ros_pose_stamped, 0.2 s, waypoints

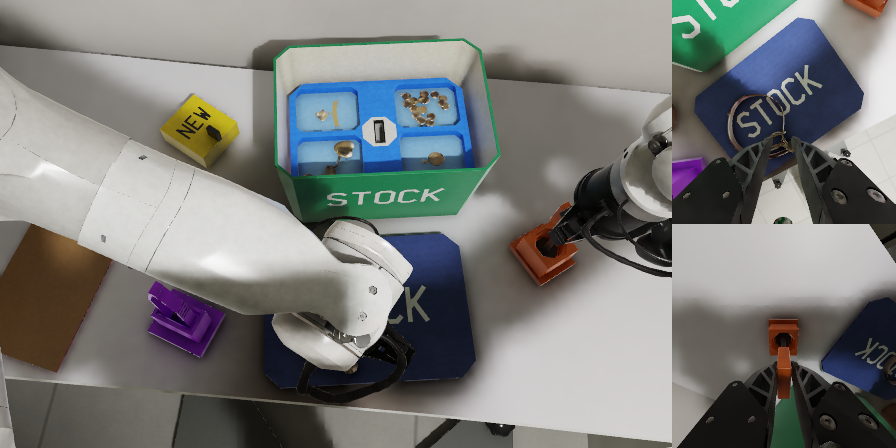R 407 -243 116, 14 11 -98, -60 80 0, 13. L 253 10 84, 12 -7 -99, -47 -88 0, 25. Camera 88 12 787, 39 4 -92, 9 -100 0
right_pose: {position: {x: 0.4073, y: -0.2432, z: 0.1159}, orientation: {x: -0.313, y: 0.946, z: 0.029, w: 0.083}}
right_gripper: {position: 0.0128}
left_pose: {position: {x: 0.2535, y: 0.0104, z: 0.0838}, orientation: {x: 0.968, y: -0.239, z: 0.068, w: 0.018}}
left_gripper: {position: 0.0250}

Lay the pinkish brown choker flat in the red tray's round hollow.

right_pose: {position: {x: 0.4072, y: -0.2433, z: 0.1159}, orientation: {x: -0.313, y: 0.946, z: 0.029, w: 0.084}}
right_gripper: {position: 0.0000}
left_pose: {position: {x: 0.2534, y: 0.0104, z: 0.0838}, orientation: {x: 0.968, y: -0.240, z: 0.068, w: 0.018}}
left_gripper: {position: 0.0258}
